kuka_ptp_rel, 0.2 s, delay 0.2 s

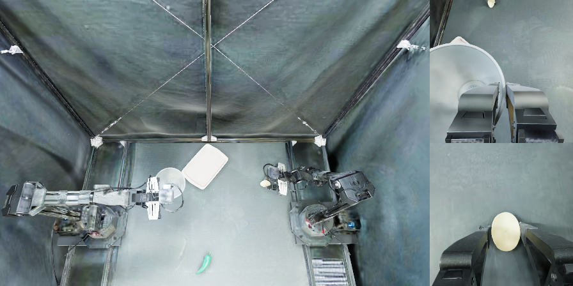R joints -72 -1 65 -101 -37 42, 188 -279 16, 5 63 -77, 100 -8 0, 32. L joints 4 -29 39 16 43 -6, 63 148 216, 21 -59 -78, -97 -8 -21, 5. Camera -227 -5 1251, 46 -2 -89, -1 -100 2

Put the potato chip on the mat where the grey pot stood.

R: PTP_REL {A1 0.00, A2 -0.55, A3 -0.06, A4 -0.67, A5 -0.12, A6 0.97}
R: GRIP(26.7)
L: PTP_REL {A1 -4.36, A2 -0.48, A3 0.07, A4 8.98, A5 3.31, A6 -2.84}
L: GRIP(0.0)
